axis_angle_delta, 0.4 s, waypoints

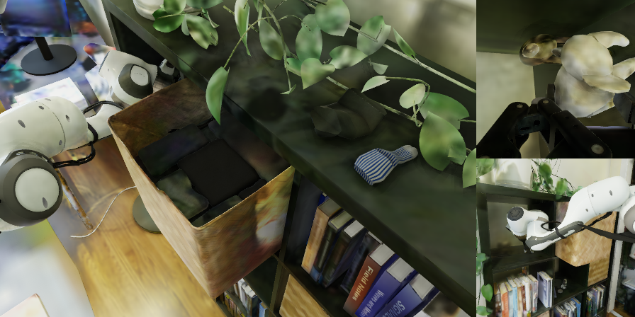R 798 369 191, 70 -45 -56, -56 13 -81, 63. Camera 300 -300 906, 43 50 -75, 75 -66 0

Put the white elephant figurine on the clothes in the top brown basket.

position: -2.3 1.0 0.6; rotation: 0.91 -0.13 -0.39 1.2; gripper: 2.3
